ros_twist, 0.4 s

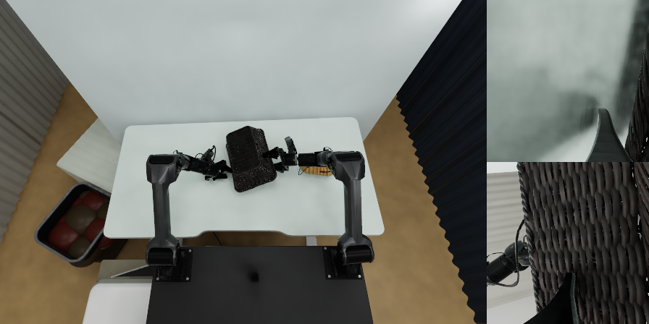R 424 -60 97, 12 94 -32, -15 -31 -94, 83. L 398 121 31, 11 -75 -65, 19 -62 76, 40. Camera -145 36 1144, 47 1 -88, -1 -100 -1

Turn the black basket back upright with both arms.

right_twist: {linear: {x: 0.017, y: -0.013, z: 0.065}, angular: {x: 0.06, y: 0.55, z: -0.23}}
right_gripper: {position: 0.074}
left_twist: {linear: {x: -0.020, y: 0.000, z: 0.075}, angular: {x: -0.40, y: 0.40, z: 0.44}}
left_gripper: {position: 0.073}
